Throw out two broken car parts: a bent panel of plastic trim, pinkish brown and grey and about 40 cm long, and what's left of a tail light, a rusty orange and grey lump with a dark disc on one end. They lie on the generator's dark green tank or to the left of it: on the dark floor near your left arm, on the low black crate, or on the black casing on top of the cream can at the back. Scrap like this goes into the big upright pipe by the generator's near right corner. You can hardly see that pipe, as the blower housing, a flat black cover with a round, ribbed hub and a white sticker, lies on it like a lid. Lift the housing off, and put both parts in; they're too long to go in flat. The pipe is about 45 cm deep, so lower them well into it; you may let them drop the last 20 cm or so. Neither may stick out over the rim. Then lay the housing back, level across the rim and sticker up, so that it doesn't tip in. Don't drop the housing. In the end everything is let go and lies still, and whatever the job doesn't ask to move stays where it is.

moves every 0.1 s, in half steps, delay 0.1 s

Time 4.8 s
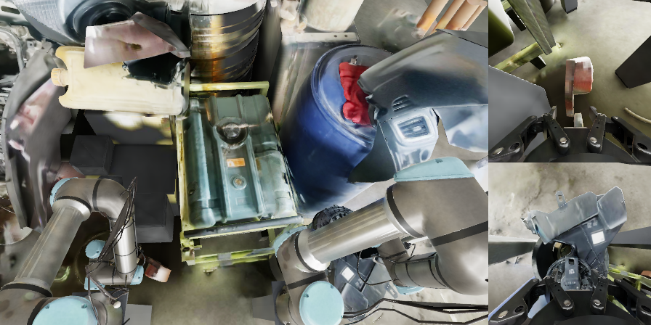C561 R662774312500600500408500460076 L416891305536593503465517408074

hold
R502516501 L512516505497502503500
R503534500 L522530508495504506500
R504556501 L532556512492506509500
R506572500 L539576513491508511500
R506582500 L535590512492506509500
R506588500 L528596511495504506500
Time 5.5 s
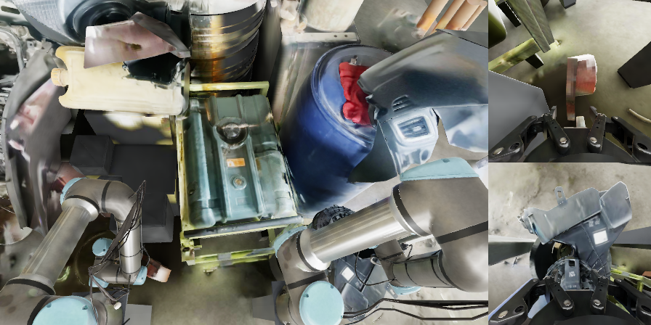C561 R663780312499600500408499460076 L419896307533594500462513408074

R506586500 L520592507
R506582500 L515586508
R504560501501500498477 L510562504497500500460
R504540501501500498477 L506542502498500499460
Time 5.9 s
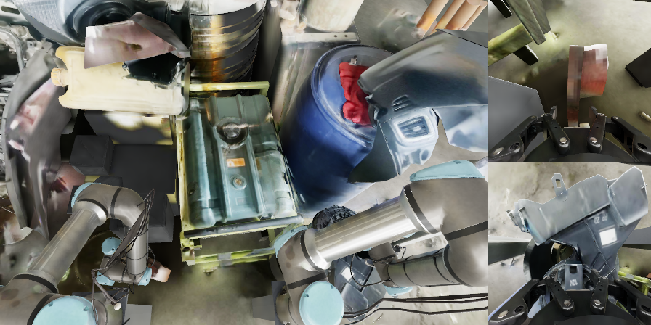C561 R663790312499600500408499460076 L422907308531595498461511409074

R502524501501500498477 L503524500498500499460
R502512501 L501512498
R502506501500500500486 L501504498500500500460
L500502500500500500460
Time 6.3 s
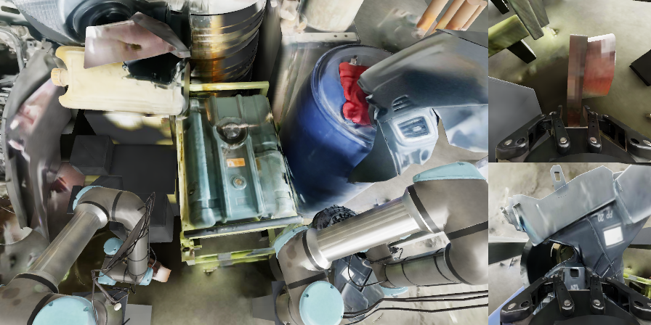C561 R663794312500600500408500460053 L423911308532595498461511409043

L500500500500500500464
L500500500500500500466
L500498500500500500469
L500498500500500500473
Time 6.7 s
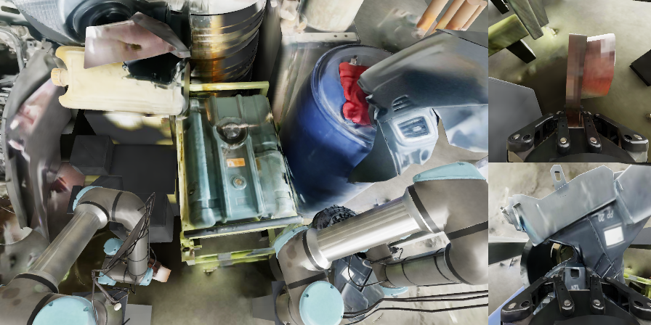C561 R664794312500600500408500460052 L423912308532595498461511409027

L500498500500500500473
L500498500500500500473
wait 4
R500498500500500500460
R500496500500500500460
R500494500500500500460
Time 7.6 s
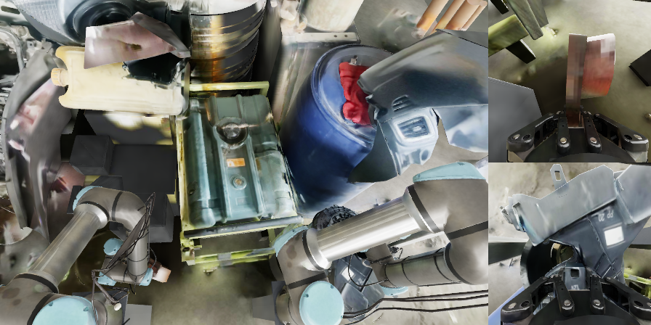C561 R664794312500600500408500460052 L423911308532595498461511409027

R500492500
R502492501501500498460
R503492500501500498460
R503494500501500498460
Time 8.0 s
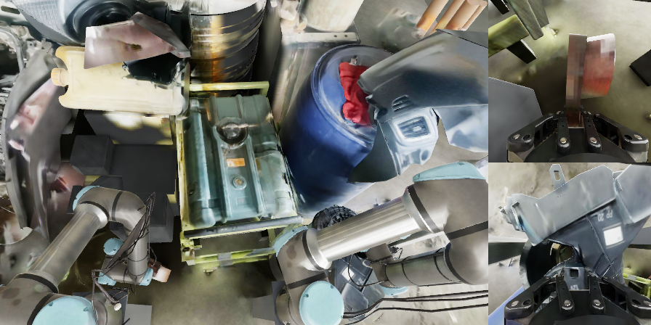C561 R663794312499600500408499460044 L423911308532595498461511409027

R504494501
R504494501
R504494501
R504496501
R504496501
R503496500
R503496500
R502496501
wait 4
R502480501 L500482500
R502460501 L500462500
R505424488 L495418496
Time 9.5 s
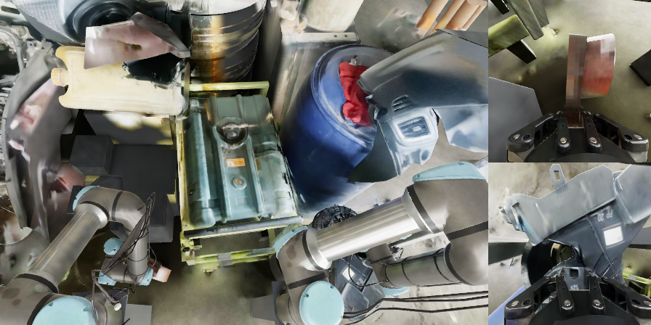C561 R663792312500600500408500460044 L423911308532595498461511409027

R507394477 L491378495497498500490
R510392434 L473350473490492499490
R513400394 L454332455484486500490
R518428346 L438316443482482500490
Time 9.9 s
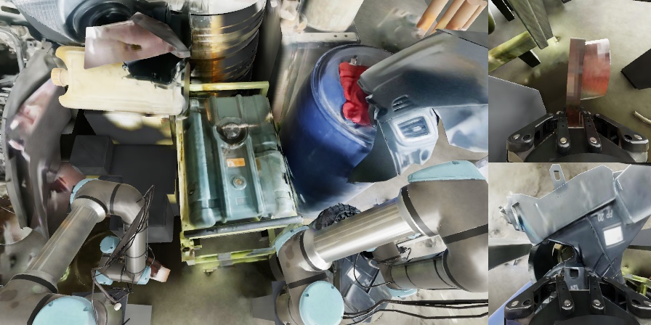C561 R664782309500600501408500460044 L421899307532595497462509408027

R523452313 L426304436480480499490
R527472287 L424290447486484498490
R529482273 L425280458491488498490
R528488270 L429274481501496498490
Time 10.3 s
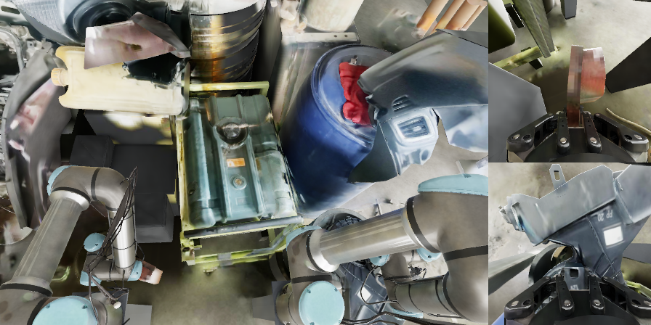C561 R667775288500600500408500460044 L413876301532594492469503405027

R528492270 L433270500510502498490
R528494291 L439270524520510501490
R530496311 L443270541529518504490
R535506311 L452272561539526507490
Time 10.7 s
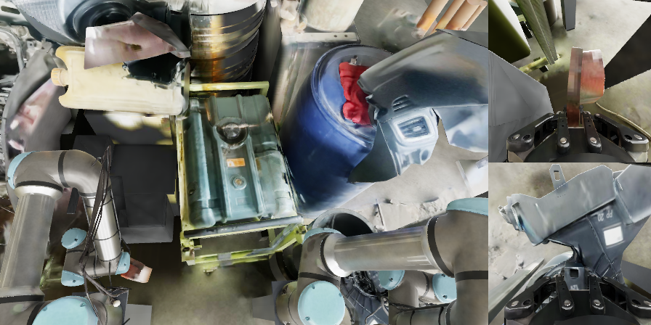C561 R671773264500600500408500460044 L406852300533594494470505405027

R543514304 L457274577546534511490
R544540294 L467278593553542515490
R542562287 L476282604558548516490
R532602299502500501490 L492288615562552520490
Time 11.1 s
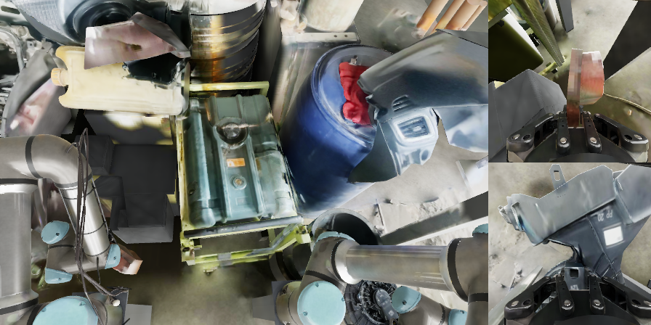C561 R676774241500600500408500460044 L400825308530595506459519411027

R524634311 L504290623567556521490
R508668348503500503490 L523296629568560522490
R496692380 L537298634570564524490
R489692419 L557304635571566525490
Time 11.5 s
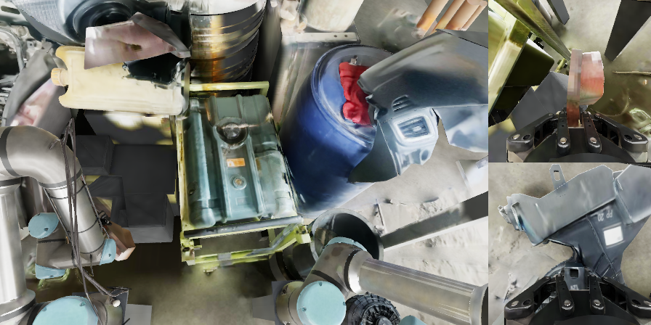C561 R680789215500600501408500460044 L399797325526593527436538433027

R485684450 L573308635571568525490
R488686465504500501490 L593314631571568525490
R491694474 L608318626572568523490
R495710475 L626324618569566521490
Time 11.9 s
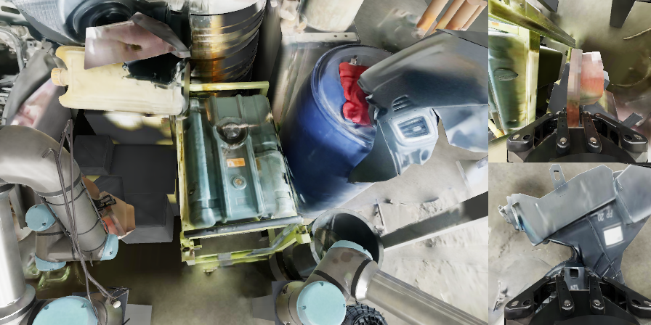C561 R679811207499600502408500460044 L407774341527584546417545467027

R497724473504500501490 L639330611568566519490
R497734473 L656338601566566518490
R498740472505500504490 L668342594566566515490
R498744472 L681350581563564513490
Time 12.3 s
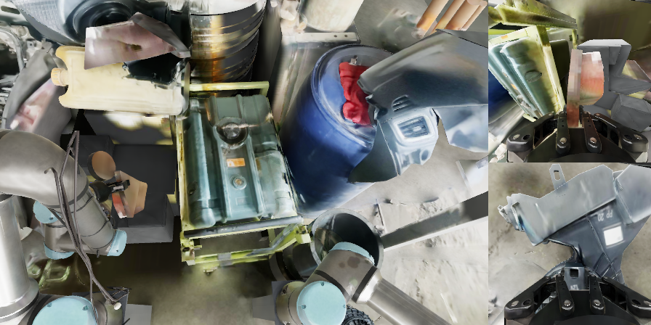C561 R679837203499600503408501460044 L423754355535572560409542504027

R500746473 L690356571562564511490
R498746475504500501490 L701366556559562509490
R498746475 L710374545556562506490
R496732483 L719384529553562504490
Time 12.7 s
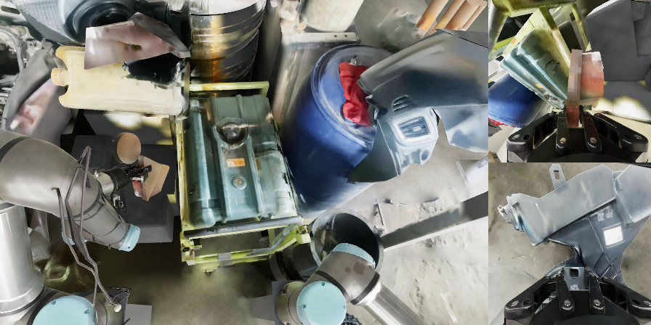C561 R680866200498600504408500460044 L446737365549558565413532537027

R494716489 L724392517551560502490
R493678496 L728402500548560500490
R492644501 L730410489545558500490
R492608503 L733420473542558497490
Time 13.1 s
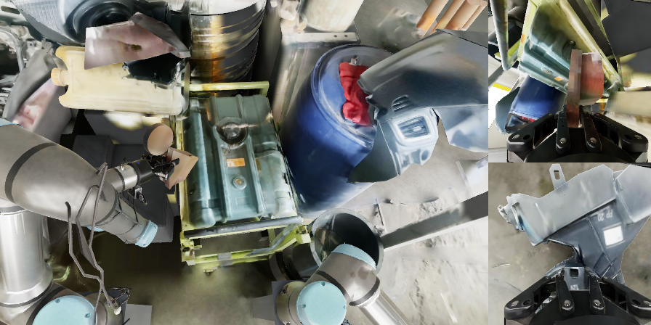C561 R680892197499600505408501460044 L472724367565545561426520564027

R493584505 L734430463540558497490
R493556505 L735442447536556495490
R495538503 L734452436534556495490
R495522503502500501532 L730464422529554494490
